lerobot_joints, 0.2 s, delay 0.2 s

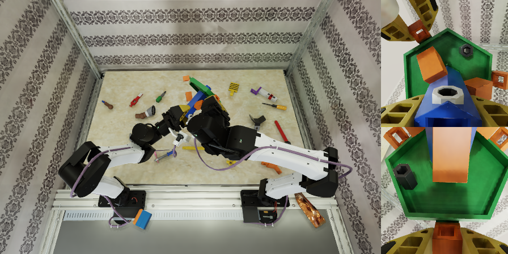R joints 72 75 79 -39 74 -95, 241 -80 394, 98 -8 -16, 17 61 77, 23. L joints -37 82 28 77 20 84, 259 14 318, 44 -82 37, 21 -30 -93, 38. Camera -173 -11 966, 49 2 -87, 0 -100 -2
{"right_j1.pos": 71.9, "right_j2.pos": 75.1, "right_j3.pos": 79.2, "right_j4.pos": -38.8, "right_j5.pos": 74.2, "right_j6.pos": -94.7, "right_grip.pos": 25, "left_j1.pos": -37.5, "left_j2.pos": 81.8, "left_j3.pos": 27.9, "left_j4.pos": 77.3, "left_j5.pos": 20.3, "left_j6.pos": 84.1, "left_grip.pos": 41}

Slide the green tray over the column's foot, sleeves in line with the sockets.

{"right_j1.pos": 72.3, "right_j2.pos": 75.6, "right_j3.pos": 79.6, "right_j4.pos": -39.8, "right_j5.pos": 74.7, "right_j6.pos": -93.1, "right_grip.pos": 0, "left_j1.pos": -37.5, "left_j2.pos": 81.8, "left_j3.pos": 27.9, "left_j4.pos": 77.3, "left_j5.pos": 20.3, "left_j6.pos": 84.1, "left_grip.pos": 0}
